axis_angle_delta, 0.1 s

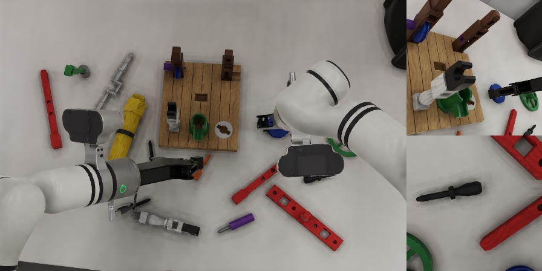R 424 -97 17, 17 3 -99, -16 99 0, 43. L 315 42 118, 37 -68 -64, -21 -73 65, 0. Camera 105 10 1018, 27 3 -96, 10 -99 0

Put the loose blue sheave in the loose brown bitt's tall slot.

right position: 0.0 -0.1 0.9; rotation: -0.96 0.09 -0.25 0.1; gripper: 0.0
left position: 0.0 0.2 -0.1; rotation: 0.57 0.48 0.66 0.9; gripper: 1.9
